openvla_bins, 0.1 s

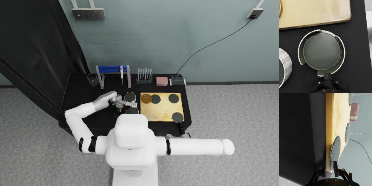R 358 282 1346, -5 -57 82, 0 -82 -57, 20. L -127 172 1375, 26 49 83, -8 87 -48, 0. Camera 1329, 2 -49 -87

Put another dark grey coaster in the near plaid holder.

128 126 130 128 128 128 73 128 128 128 128 128 128 0
